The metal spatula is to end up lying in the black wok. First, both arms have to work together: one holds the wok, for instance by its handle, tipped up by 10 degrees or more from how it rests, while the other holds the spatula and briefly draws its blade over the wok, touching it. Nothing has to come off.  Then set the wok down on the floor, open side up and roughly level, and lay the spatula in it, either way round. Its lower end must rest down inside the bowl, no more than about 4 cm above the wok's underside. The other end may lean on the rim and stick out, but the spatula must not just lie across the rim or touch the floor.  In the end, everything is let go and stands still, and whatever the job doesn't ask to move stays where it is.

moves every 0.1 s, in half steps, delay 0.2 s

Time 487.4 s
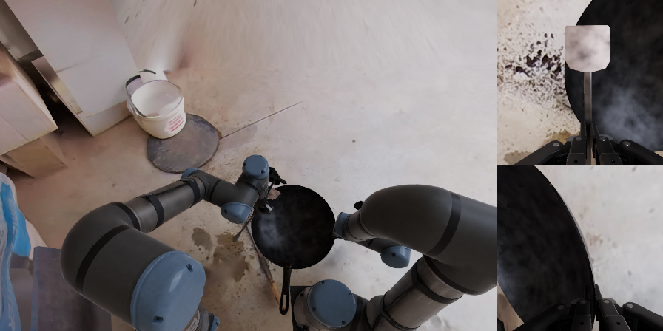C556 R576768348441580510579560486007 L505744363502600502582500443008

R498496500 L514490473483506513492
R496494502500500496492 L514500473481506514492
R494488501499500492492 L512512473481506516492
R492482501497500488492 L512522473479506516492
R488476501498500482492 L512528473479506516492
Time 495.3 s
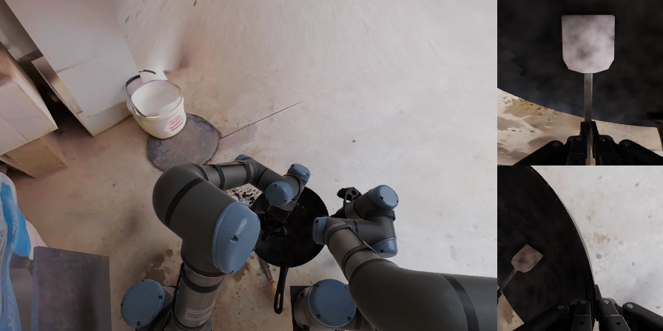C556 R568754349468594505593533484007 L511764343464582456578500437008

L505492506
L504484504
L502484504
L502484502
L502488502
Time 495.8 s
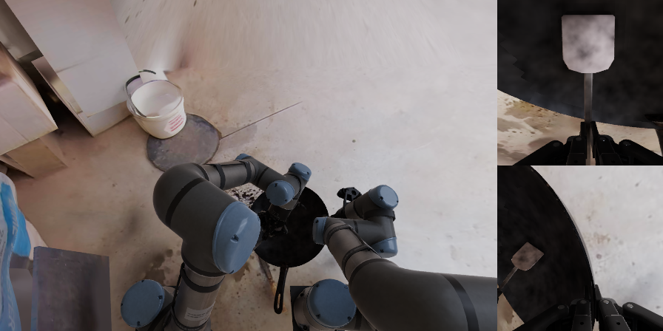C556 R568754349468594505593533484007 L512763344464583456577500437008

L502492502
L500494500
L500496500
hold
hold
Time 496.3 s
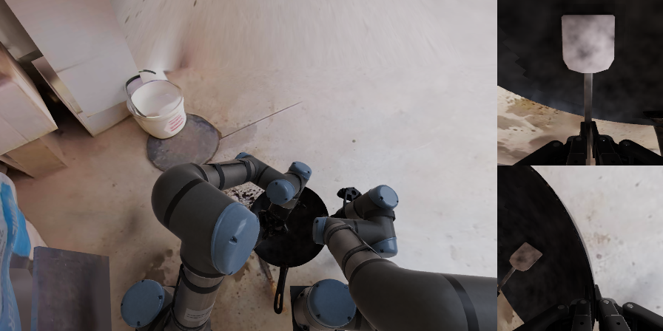C556 R568754349468594505593533484007 L512762344464583456577500437008

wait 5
R504506498502500502493 L506504499502500498493
R508512499501500506493 L510506495504500496493
R514522497503500512493 L519510492507500493493
R518530496502500518493 L527512488511500491493
R516530495502500518493 L525510488511500491493
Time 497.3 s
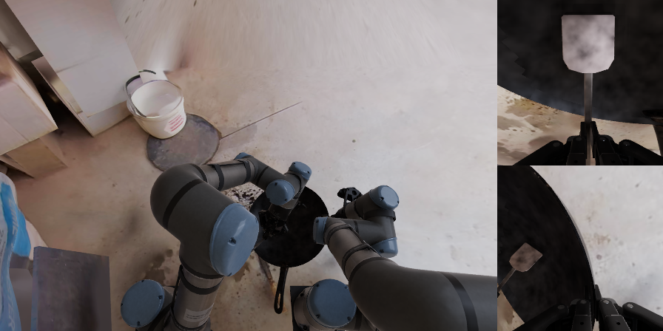C556 R569755349467594506593534484007 L513762343465583457578500437008

R518532496502500520493 L529512488511500491493
R518532496504500520493 L529512486511500491493
R516528497502500518493 L527512488511500493493
R514528497502500518492 L529514488511500491493
R514526497503500516493 L527514490511500493493
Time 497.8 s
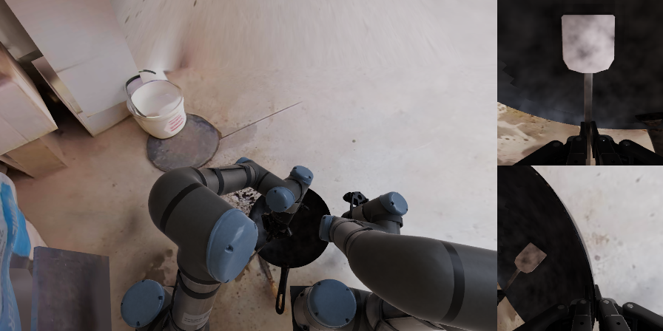C556 R571759349458590507589543485007 L517764342469587462578500437008

R512526497503500516492 L527514490511500493493
R512522497503500514492 L523512492509500493493
R510520497503500514492 L523510492506500495493
R508520497503500512492 L521510494506500495493
R508518497503500512492 L521510494506500495493
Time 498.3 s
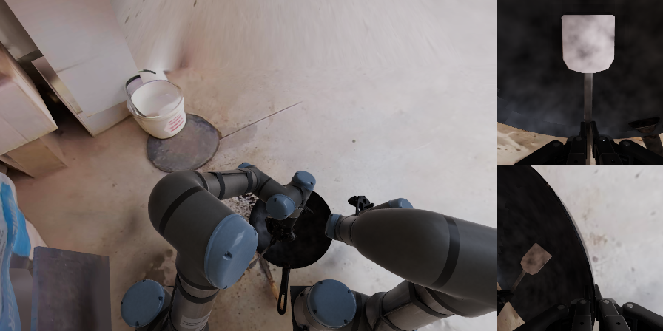C556 R573763348450586508585550485007 L520766340472590466578500437008

R508516499501500512492 L519510494506500495493
R506516499501500510492 L516510495505500494493
R506514499501500510492 L514508495504500496493
R504512498501500508492 L512508497
R504510498501500506492 L510508497504500496493
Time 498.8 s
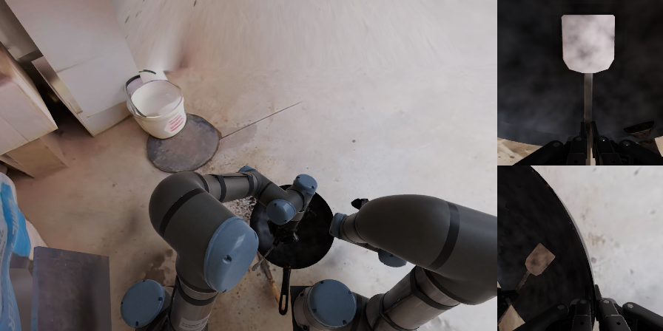C556 R575765348445583509582556486007 L523767339475592469577500437008

R502508498 L510510497
R502506498500500504492 L508512497
R502506498 L506510497504498498493
R502506498500500504492 L506510497
R502506498 L504510496
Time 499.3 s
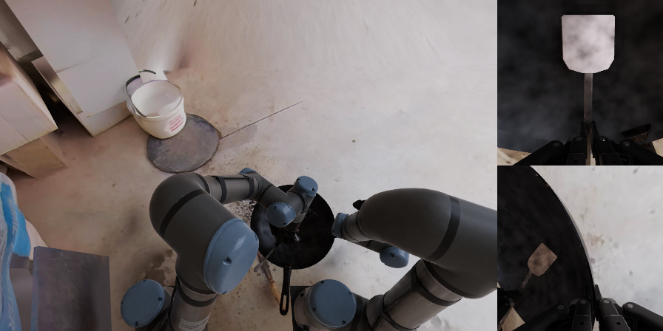C556 R575767348443581510580558486007 L525768339477593471578500437008

R502506498500500504492 L504510498502500498493
R502504498 L504508498
R500504498 L502510498
L502510498
L500510498
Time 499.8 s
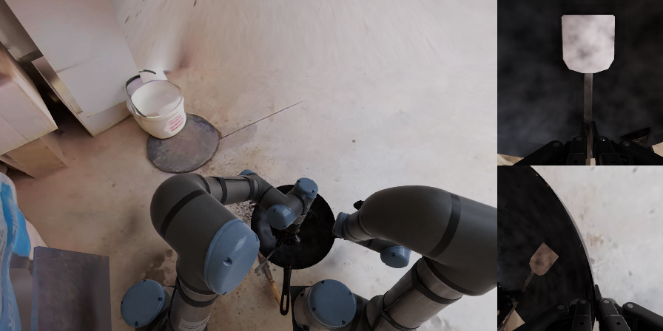C556 R575767348441580510579560486007 L526769339477593472578500437008

L500510498
L500510498
L500510498
L500510498
L500508498
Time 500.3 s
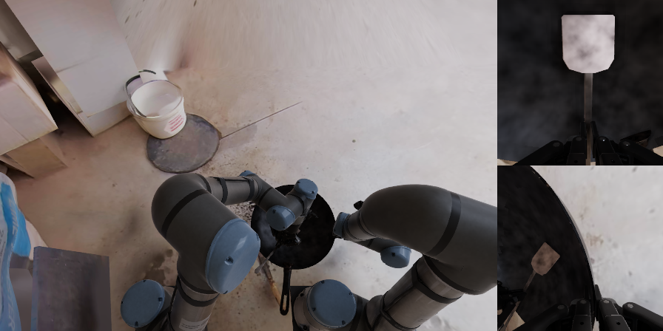C556 R575768348441580510579560486007 L526770339478594473578500437008

L500506500
L500504500
hold
hold
hold
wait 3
